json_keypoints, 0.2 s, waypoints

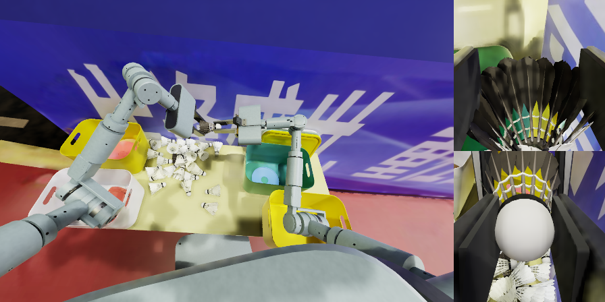R 578 -80 371, 28 92 -28, 94 -20 29, 26. L 592 -16 359, 18 -44 -88, 93 -21 29, 51. Base. Head -11 58. Camera 170 -13 850, 51 -15 -85, -18 -98 6
{"right": {"points": [544.5, -190.4, 403.8, 556.5, -75.5, 364.2, 599.4, -84.6, 377.3]}, "left": {"points": [570.2, 36.3, 464.8, 625.0, -23.4, 369.5, 559.0, -8.9, 348.7]}, "base": [0.0, 0.0, 0.000], "head": [-0.193, 1.012]}

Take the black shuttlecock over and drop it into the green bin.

{"right": {"points": [544.6, -191.2, 403.8, 557.6, -76.4, 364.5, 598.6, -85.1, 377.0]}, "left": {"points": [570.2, 36.5, 464.6, 624.5, -23.2, 369.2, 559.4, -8.8, 348.7]}, "base": [0.0, 0.0, 0.001], "head": [-0.192, 1.011]}
